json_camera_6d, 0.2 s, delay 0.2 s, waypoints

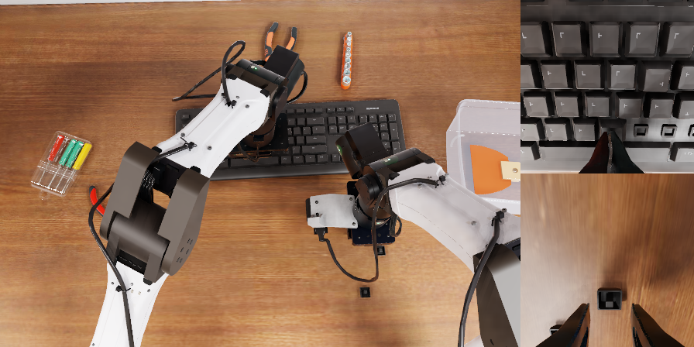R 169 90 895, -2 35 94, -5 -94 35, 27. L -8 -41 944, -2 31 95, 100 -5 4, 0. Camera 897, 1 -36 -93
{"right": {"position": [0.169, 0.090, 0.895], "rotation": [-0.999, 0.038, -0.031, -0.047, -0.935, 0.351], "gripper": 0.027}, "left": {"position": [-0.008, -0.041, 0.944], "rotation": [-0.058, -0.948, 0.313, 0.998, -0.048, 0.041], "gripper": 0.000}}

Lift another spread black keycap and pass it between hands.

{"right": {"position": [0.171, 0.095, 0.908], "rotation": [-0.998, 0.049, -0.028, -0.056, -0.929, 0.366], "gripper": 0.026}, "left": {"position": [-0.007, -0.039, 0.948], "rotation": [-0.050, -0.948, 0.315, 0.998, -0.040, 0.038], "gripper": 0.000}}
